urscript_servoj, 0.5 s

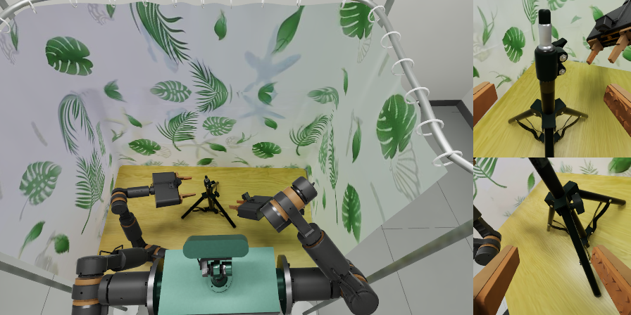R joints 45 127 -82 -116 138 -65 59, 345 -52 232, 35 80 -48, 64 -58 -50, 48. L joints -111 -106 103 -139 -51 103 21, 406 135 290, 25 -93 -26, -97 -26 -1, 72. Camera -158 -48 1303, 57 -1 -82, -2 -100 0
servoj([0.7893, 2.2222, -1.4350, -2.0274, 2.4059, -1.1329, 1.0288]) # right
rq_move(87) # right
servoj([-1.9327, -1.8428, 1.7935, -2.4299, -0.8953, 1.8006, 0.3589]) # left
rq_move(0) # left

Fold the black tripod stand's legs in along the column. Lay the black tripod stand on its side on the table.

servoj([0.3032, 2.1599, -1.6071, -1.8317, 2.3493, -1.2416, 0.4890]) # right
rq_move(92) # right
servoj([-1.9338, -1.8392, 1.7890, -2.4304, -0.8962, 1.8030, 0.3554]) # left
